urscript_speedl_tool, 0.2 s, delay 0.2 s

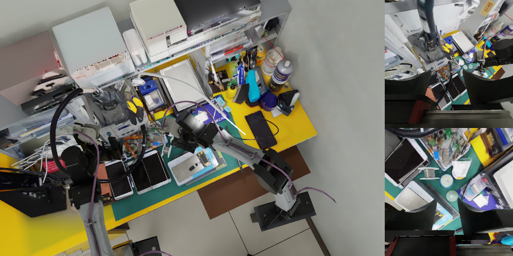R -36 1394 341, -51 85 14, 25 0 97, 57. L -289 1180 299, 25 39 89, 96 -19 -18, 87. Camera 1463, -1 96 27, 100 1 0

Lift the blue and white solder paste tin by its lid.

speedl(in_tool([-0.016, -0.008, 0.045, 0.07, 0.05, -0.03]), a=5) # right
rq_move(106) # right
speedl(in_tool([0.009, 0.005, 0.000, -0.03, 0.03, 0.02]), a=5) # left
rq_move(0) # left
